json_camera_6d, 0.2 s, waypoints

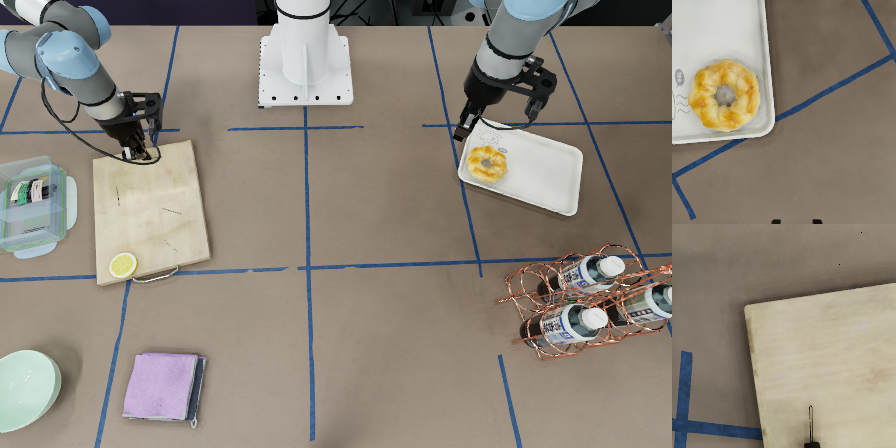R -473 -169 909, -4 41 91, 16 90 -40, 1. L 261 -193 762, -3 41 91, -45 81 -38, 24. Camera 810, 4 -41 -91
{"right": {"position": [-0.473, -0.169, 0.909], "rotation": [0.986, -0.132, 0.102, 0.162, 0.901, -0.402], "gripper": 0.001}, "left": {"position": [0.261, -0.193, 0.762], "rotation": [0.891, 0.426, -0.157, -0.452, 0.807, -0.379], "gripper": 0.024}}

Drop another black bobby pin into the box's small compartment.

{"right": {"position": [-0.474, -0.169, 0.909], "rotation": [0.986, -0.133, 0.101, 0.163, 0.901, -0.402], "gripper": 0.000}, "left": {"position": [0.261, -0.193, 0.762], "rotation": [0.892, 0.424, -0.158, -0.451, 0.808, -0.380], "gripper": 0.024}}
